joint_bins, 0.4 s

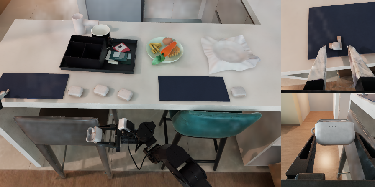R joints 42 165 -101 -73 52 10, 367 176 -1, -8 99 9, 100 8 0, 59. L joints 39 140 -92 -12 -34 22, 510 624 35, 91 -1 -42, -2 -100 -1, 34. Camera 5 15 751, 61 2 -79, 6 -100 2

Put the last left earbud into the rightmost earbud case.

128 128 128 128 128 128 48 125 138 123 122 130 126 89
